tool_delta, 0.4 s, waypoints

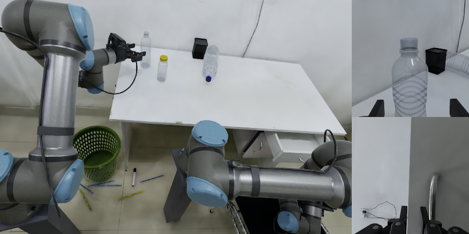R 790 809 457, 24 -39 89, -2 91 40, 18. L -94 626 967, 67 16 72, 73 1 -68, 81. Camera 1478, 11 76 64, 99 -15 0

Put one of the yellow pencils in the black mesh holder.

R500500500500500500499 L510499481500500500456
